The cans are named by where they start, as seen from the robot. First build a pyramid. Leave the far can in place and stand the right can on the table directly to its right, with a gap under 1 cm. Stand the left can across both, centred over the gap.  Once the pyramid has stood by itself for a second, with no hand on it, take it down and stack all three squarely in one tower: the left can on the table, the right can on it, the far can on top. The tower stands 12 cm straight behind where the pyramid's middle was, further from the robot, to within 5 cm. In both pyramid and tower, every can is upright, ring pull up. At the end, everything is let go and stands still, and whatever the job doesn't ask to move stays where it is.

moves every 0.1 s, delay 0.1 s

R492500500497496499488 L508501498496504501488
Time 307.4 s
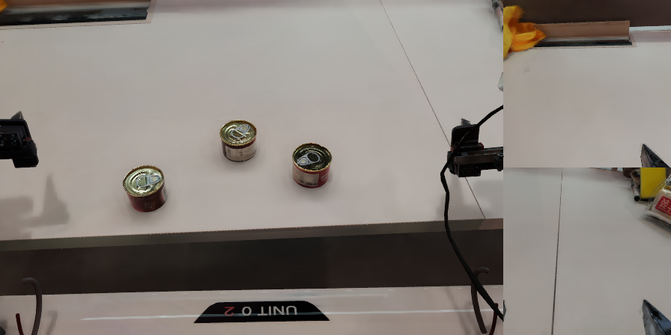C547 R575598359510530595599486494088 L411591359488520597599507511088

R485500500494492498488 L515503496491507502488
R472499501490487496493 L527505493485512504493
R463498502488483495500 L535507491482514506500
R456500502485480493500 L541511489478517508500
R454501501483479492500 L541513487476518508500
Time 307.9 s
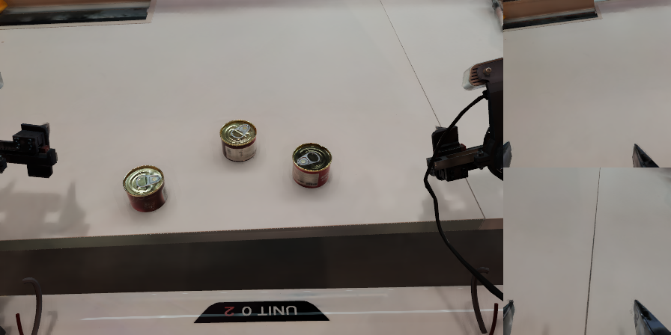C547 R561600359491547588596481519077 L426594356507543590598512487077

R452503501482477492500 L542515487474519508500
R452504501481476492500 L543516487474520508500
R451506500480474492500 L539516488474520508500
R450508498480473493500 L536515488475520507500
R455509497480474493500 L531513489477519506500
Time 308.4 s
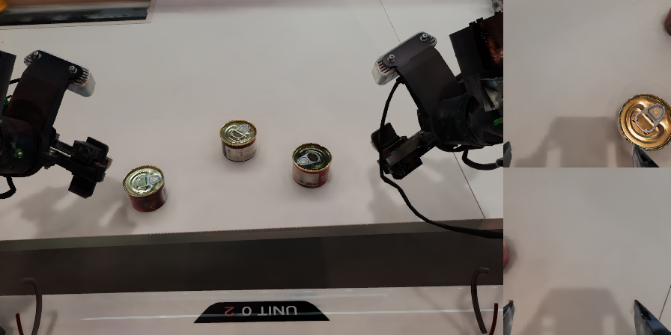C547 R538603360471575560578482560077 L445601351524578558586511451077

R459509496480474493500 L526511490479518505500
R467507496482476494500 L518508492483515504500
R472506495484478495500 L513505493486513503500
R481505494487483495500 L506502495492508502500
R487503494489486496500 L502501497496503501500
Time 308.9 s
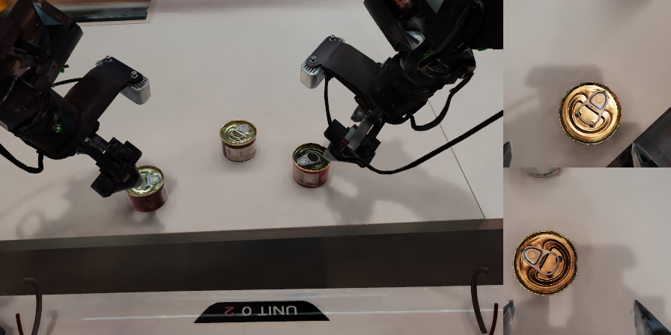C547 R523606360465590526552495585077 L454605349528591531573501432077

R494501494493491498500 L500500498
R497500495497495500500
R499500496
R499499497
R498499497
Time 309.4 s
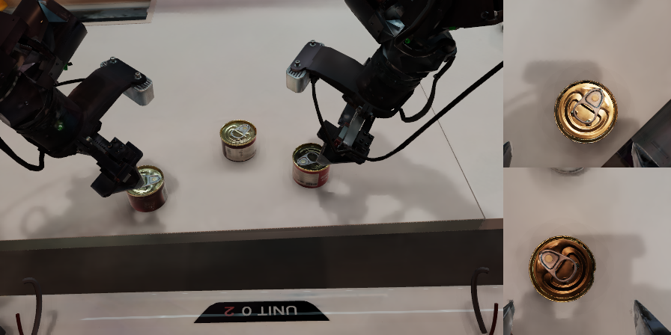C547 R522607359465592519546499589077 L454605349528591530573500432077

R498499497
R499499498
R500499498
hold
hold
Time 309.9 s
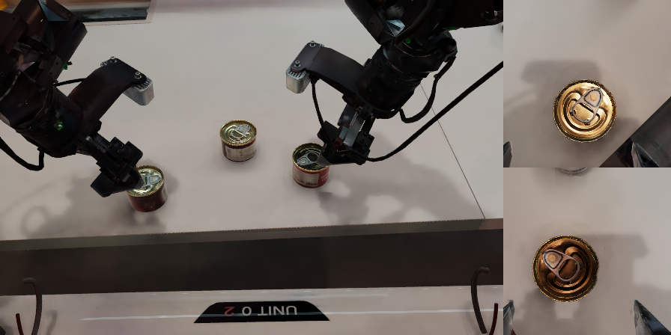C547 R522607359465592518545500589077 L454605348528591530573500432077

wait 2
R492509500 L505511503
R484518500 L509523506
R482527503 L512531508
R486530508 L513531510
R490524509 L511523510
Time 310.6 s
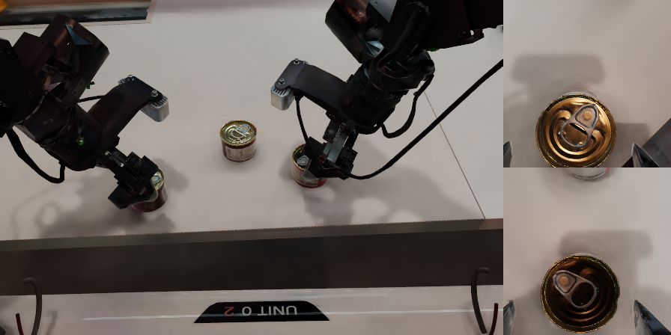C547 R516615358464592517544501590077 L458615350528592528572499431077

R493517508 L508516508
R496508505501502500460 L503508505502499499460
R499504503501501500460 L500504503502499500460
R501502502501501499474 L499501501501500500472
R501502502501501499485 L499501501501500501485
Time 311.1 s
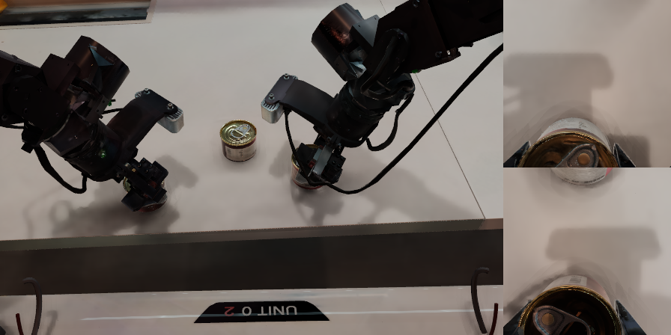C547 R514619359464592518544500590052 L460619352529591529572499431052

R501502502500501499485 L499501500501500501485
R501502502501501499485 L499501501501499500485
R498491507 L499488501
R494480512 L499475501
R485485526 L515465509500510500490
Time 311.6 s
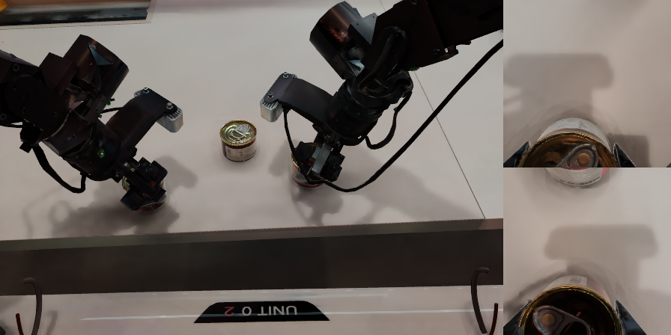C547 R514616362465592519545499589052 L460615352529591530573500431052

R478497537 L531462517500520500490
R482506531 L533473514499527500490
R487504521 L526485509499529500490
R492500511 L513495501499519501490
R496498504 L505497499500509500490
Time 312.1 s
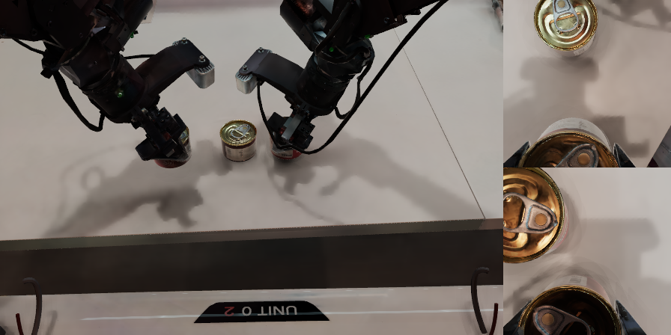C547 R506618374466592519546499589052 L471605359536591519547500412052

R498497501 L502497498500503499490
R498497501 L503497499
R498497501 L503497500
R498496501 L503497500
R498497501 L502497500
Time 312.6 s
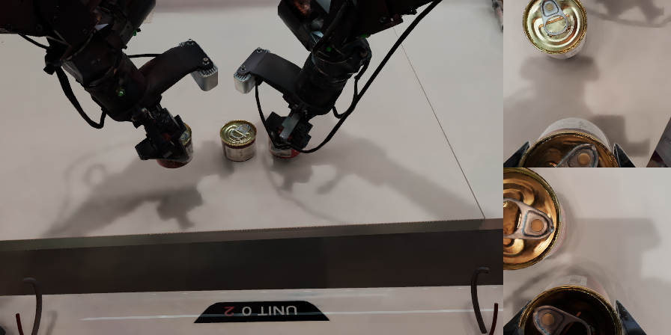C547 R506618374466592519546499589052 L471605359536591518545500411052

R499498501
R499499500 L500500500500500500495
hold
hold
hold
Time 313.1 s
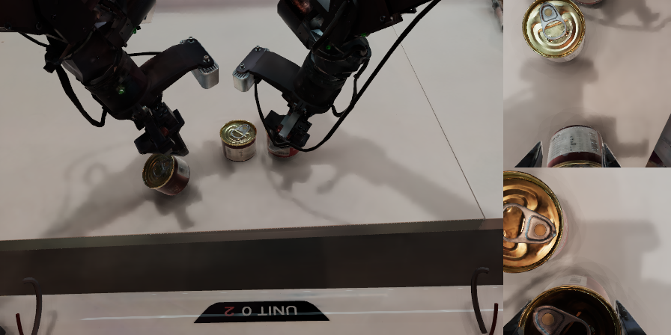C547 R506617374465592518545499589052 L472604359537591518545499411037

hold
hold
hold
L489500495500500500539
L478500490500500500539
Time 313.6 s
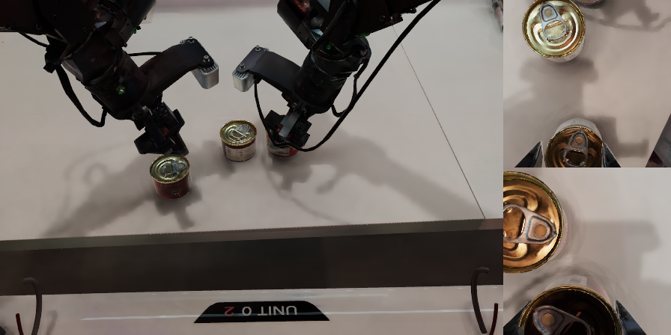C547 R506617374465592518545499589052 L471604359537591519545500411049

L476506488499500500527
L481512489498501501508
L490510493
L497504497
L501501499
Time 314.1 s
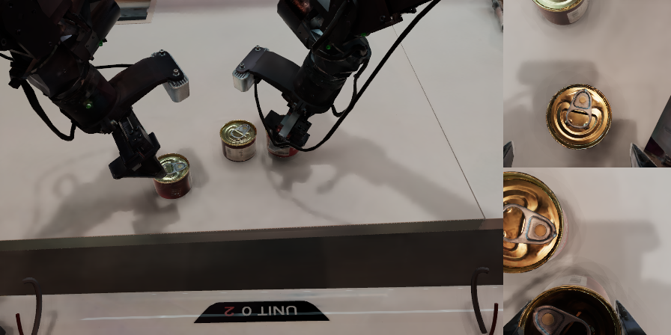C547 R506617374465592518545499589052 L463606355537591518545499411075

L500502498
L500502499
L501502499
hold
hold
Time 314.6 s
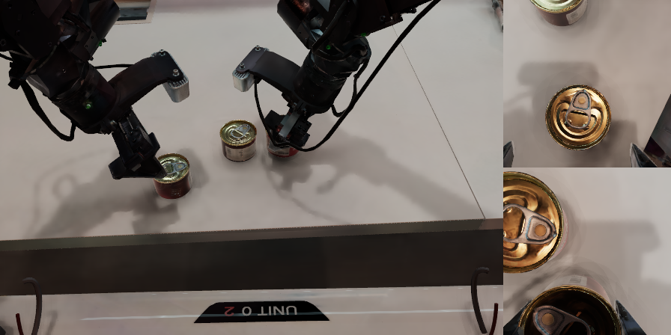C547 R506617374465592518545499589052 L463606355537591518545499411075

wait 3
L504510501
L508520503
L511526505
L512526507
L509520507
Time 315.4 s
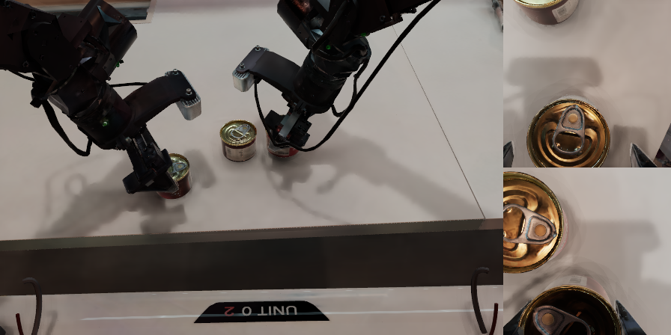C547 R506617374465592518545499589052 L467615355537591516544498410075

L506514507
L502506506502498500461
L500502504502498500461
L499500502501499501474
L498500502501499501485
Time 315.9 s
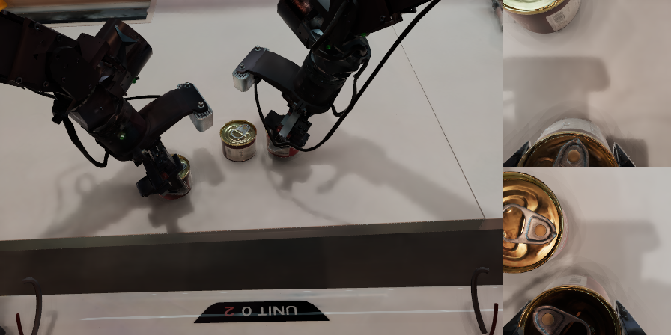C547 R506617374465592518545499589052 L469619357538591517545498410052

L498500501501499501485
L498500501501499501485
L498491501
L498481501
L504468503500506500490
L508461505500512499490
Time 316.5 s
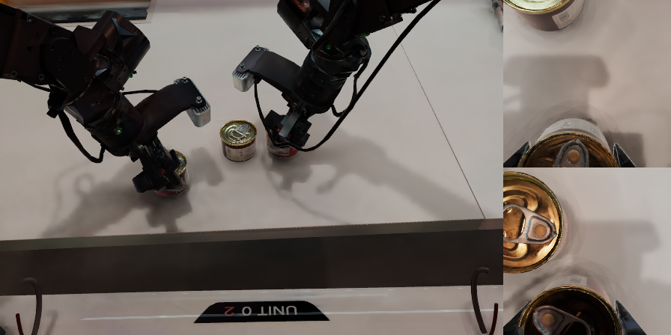C547 R506617374465592518545499589052 L468614357536592518544500410052

L509468502500517499490
L509479499499518499490
L506491497498512500490
L503496498498506499490
L502498498499502499490
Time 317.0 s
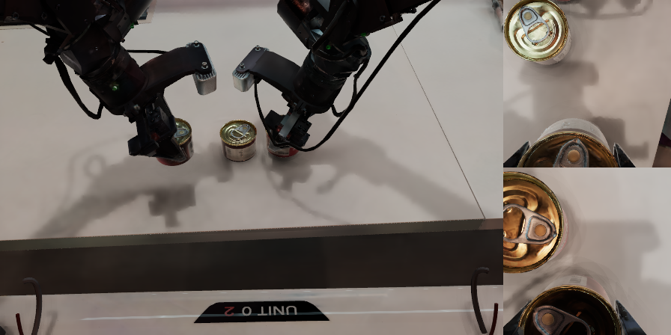C547 R506617374465592518545499589052 L471605359538592510527500404052

L503497499
L503497500
L503497500
L502497500
L501498500
hold
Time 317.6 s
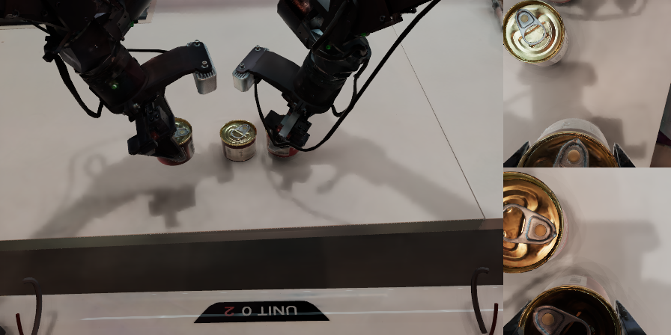C547 R506617374465592518545499589052 L471604359540591510526499403052

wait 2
R498501500
R495502500
R494502500
R495503500
R497505501
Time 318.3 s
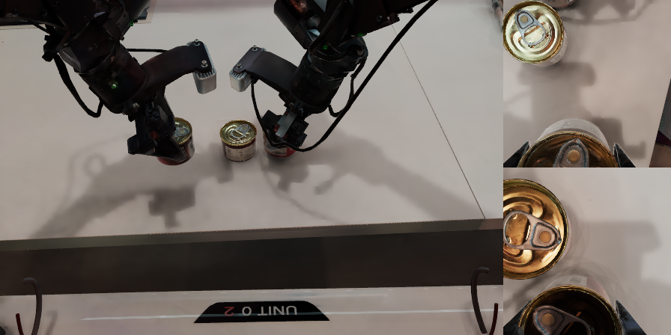C547 R504617374465592518545500589052 L471604359540591510526499403052

R499507501
R499506501501500500525
R500505500500500499525
R500504500500500499518
R501504499
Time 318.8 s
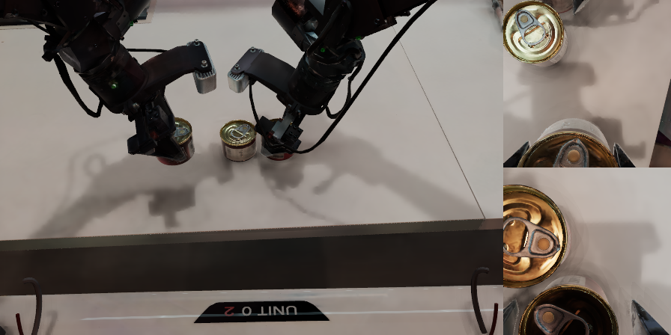C547 R504618374464591519545499589075 L471604359540591510526499403052

R501504499
R501504499
R501503499
R504490498
R507478496
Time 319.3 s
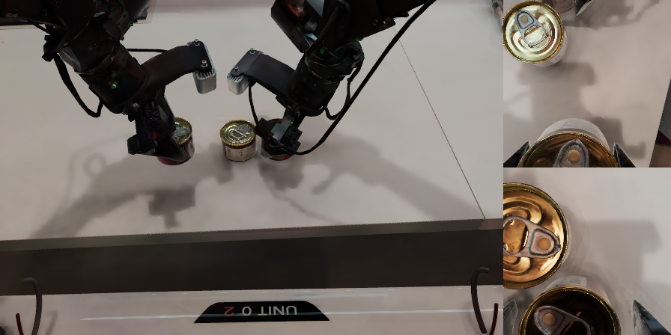C547 R504618374465592518545499589075 L471604359540591510526499403052

R520462492
R531452490
R549464485 L511500505
R559480480 L521500511
R565491477 L537501520
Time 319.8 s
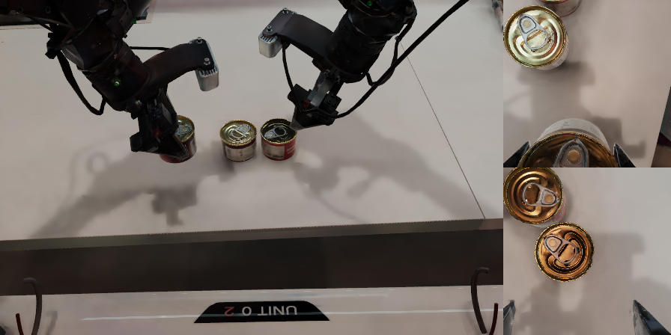C547 R521602370465591520547498588075 L475604360540591509525499403052

R563492477 L547502526
R559490479 L547504528
R557491479499497501500 L542506525
R542493482499497501500 L529507518
R528496485499496501500 L518508513
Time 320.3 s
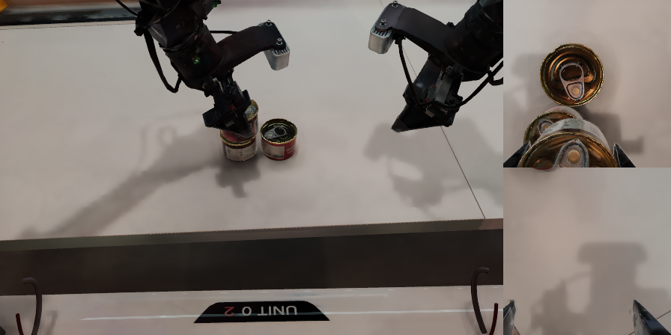C547 R550597363466592520548499588075 L496606371541591508524498403052

R511498490499496501500 L508505507
R502499494 L502503504
R498499496 L500501502
R498499497 L500500502
R498499497 L500500502
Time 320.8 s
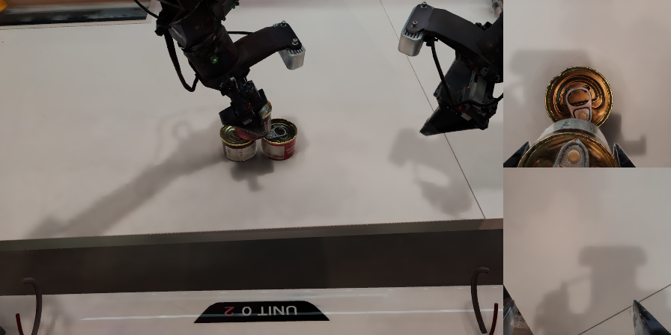C547 R553597361465592519546499589075 L497607372540591508525498403052

R498499497 L499500503
R498499498 L500500502
hold
hold
hold
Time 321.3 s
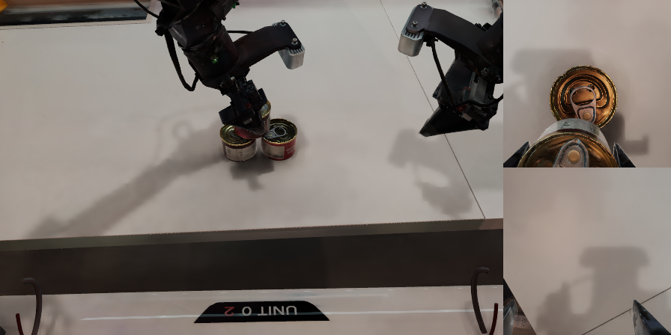C547 R552597360464592518545500589075 L497607373539591510526499403052

hold
L503501501
L506502502
L506502502
L505502501
L503504501
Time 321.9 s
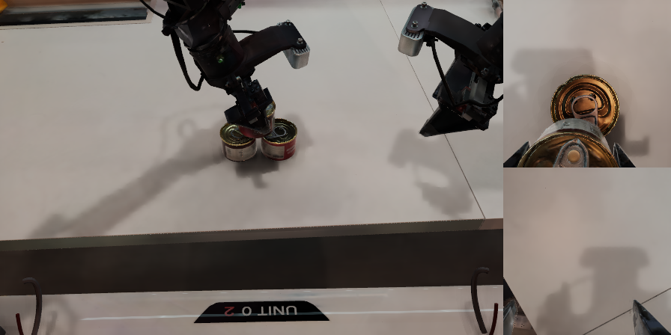C547 R552597360464592518545500589075 L499608374540591510526499403052

L501506500
L499505500500500500525
L499504499499501500525
L498503498499501500519
L499503497
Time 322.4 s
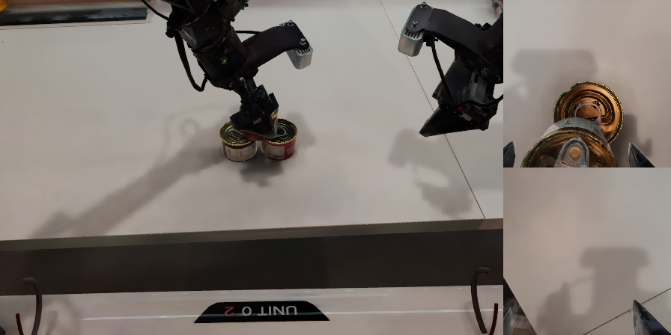C547 R552597360464592518545500589075 L500608375540591511526500403075

L499503496
L499503496
L499503497
L495491497
L489481496
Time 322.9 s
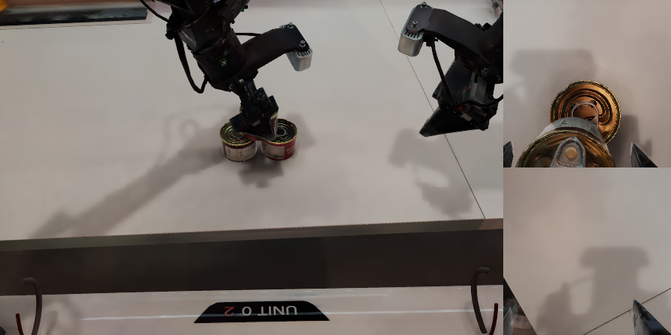C547 R552597360464592518545500589075 L500609374540591509525499403075

L484469496
L483462496
L486470496
L490479496
L494490498
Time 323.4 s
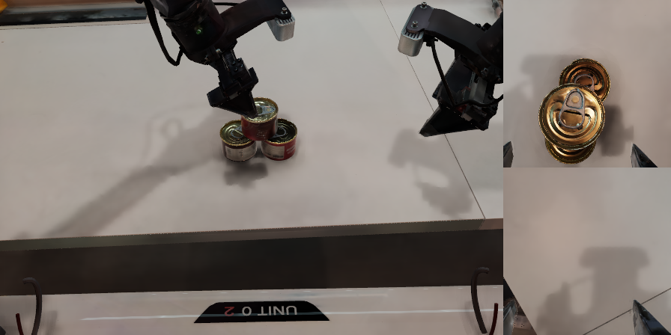C547 R552597360464592518545500589075 L493596372540591509525499403075

L497494499
L499496500
L500497500
L500496500
L500497500
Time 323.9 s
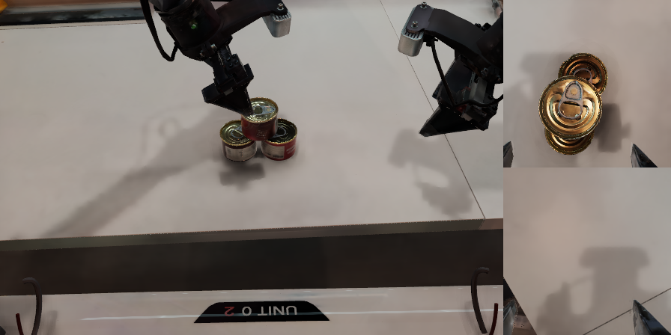C547 R552597360464592518545500589075 L493595372540591509525498403075

L500498500
hold
hold
L505512502
L511524505
L516534507
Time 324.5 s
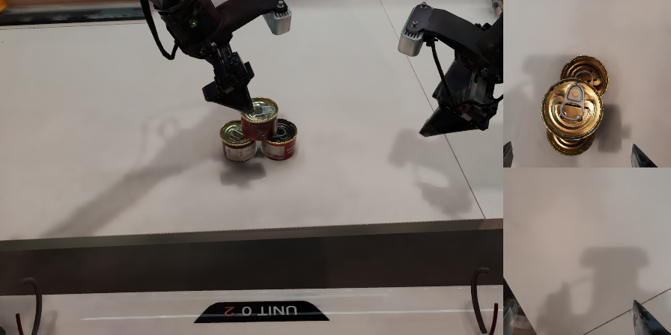C547 R552597360464592518545500589075 L494597373541591510525499403075

L517539506
L513530506
L509522505
L504512503501499501461
L501507502500499501461
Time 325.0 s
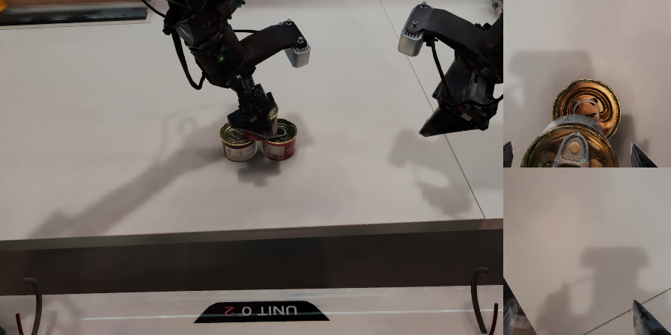C547 R552597360464592518545500589075 L500608375541591509524499403063

L499505501500499502473
L499505501500499502484
L498505500500499502484
L498505501500499502484
L498494502500498502490
L498483503500496501490
L498482524500495501490
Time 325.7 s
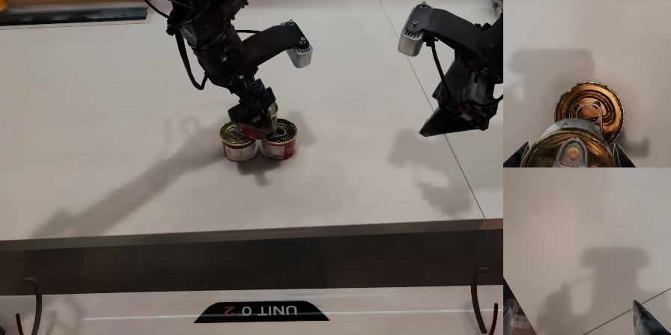C547 R552597360464592518545500589075 L499607375539592509526499404053

L500485546500494499490
L499496561501493499490
L497506559499494500490
L499519543499495499490
L501529529499495499490
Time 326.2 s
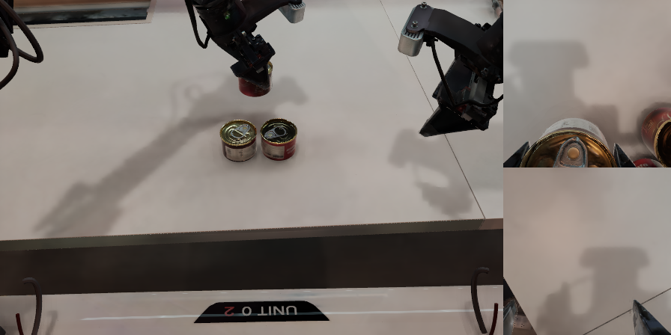C547 R552597360464592518545500589075 L498608400537592515538500408053

L502527514500496498490
L505519507501497498490
L504505504502498498490
L504499503
L502498501
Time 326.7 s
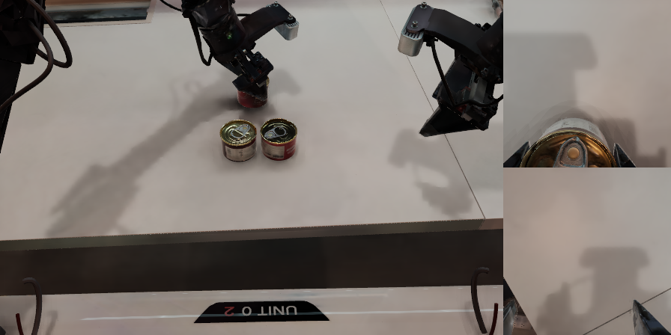C547 R552597360464592518545500589075 L498617404536592516542499409053

L502497500
L502497500
L502497501
L502497501
L502497500
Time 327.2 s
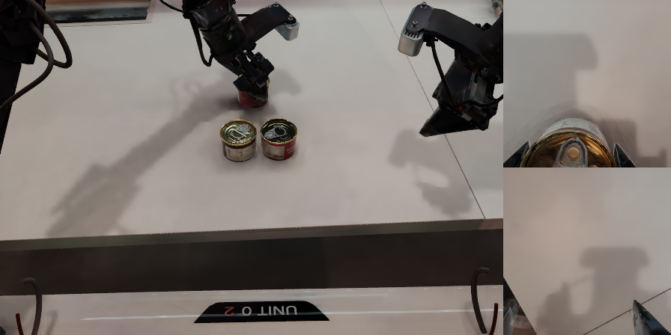C547 R552597360464592518545500589075 L498617404536592516542499409053

L501497500
L501498500
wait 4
L500501500
L500504500
L500504499500500500525
L500502499500500500524
L500501500500500500518
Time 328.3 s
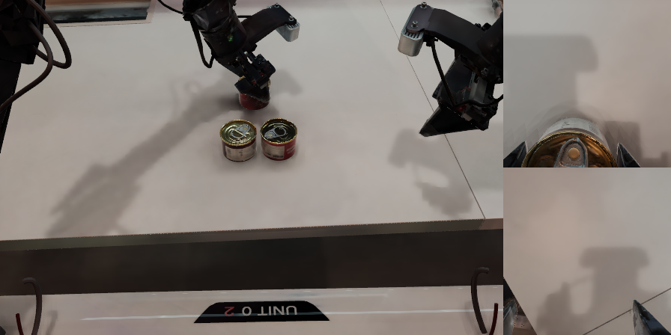C547 R552597360464592518545500589075 L498618404537591517542499409073

hold
L499502499
L499502499
L499502499
L499490499
L499479499
L500467487500502500500
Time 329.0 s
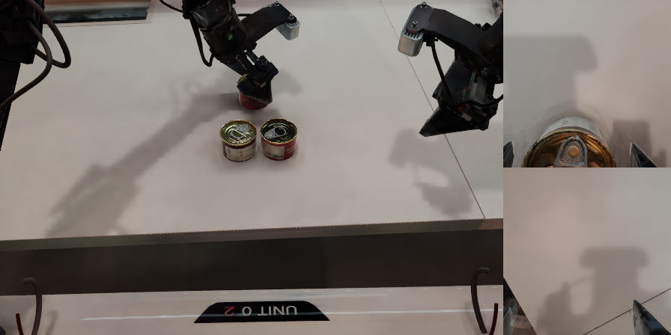C547 R552597360464592518545500589075 L498615404537592516542499409075

L501462474500504500500
L503478454500507500500
L504498440499508501500
L504508442499508501500
L505506452501508500500
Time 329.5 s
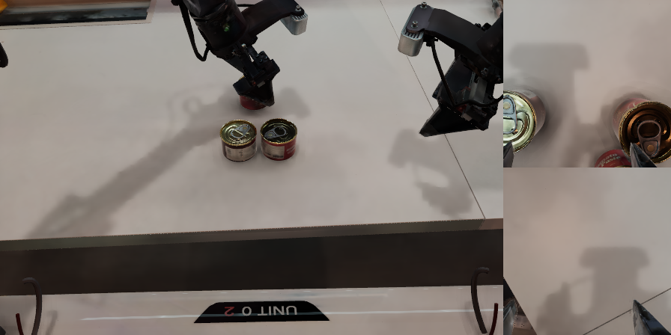C547 R552597360464592518545500589075 L500607382538592510532498405075

L504502469502506499500
L502502480501505499500
L501501492
L500501497
hold
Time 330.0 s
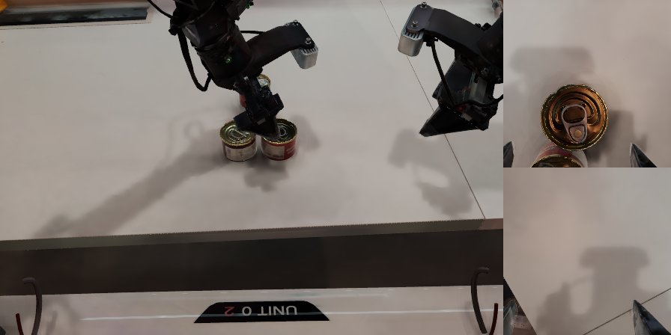C547 R552597360464592518545500589075 L501607372540591509526498403075

hold
hold
L505510502
L509520503
L512529503
L512533502
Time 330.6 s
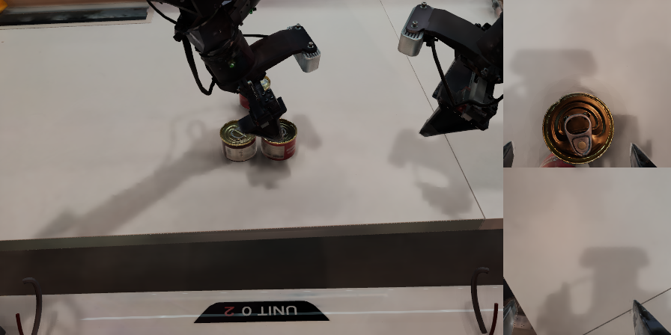C547 R552597360464592518545500589075 L503612373540591509525499403075

L510525503
L507518504
L503510503501499501461
L501506502501499501461
L499503501500499501474
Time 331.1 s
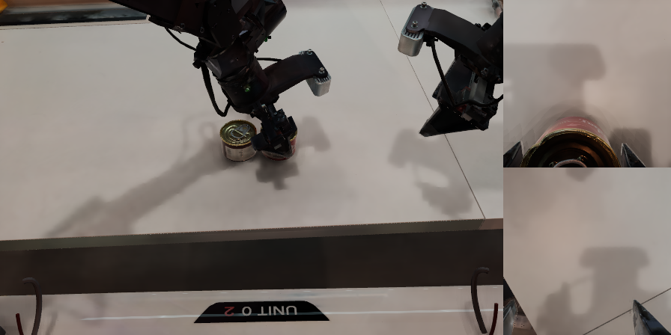C547 R552597360464592518545500589075 L507618374541591509525499403052

L498504501500499501485
L498504501500499501485
L499504500500499501485
L499491500
L498479501
L495462511500498501490
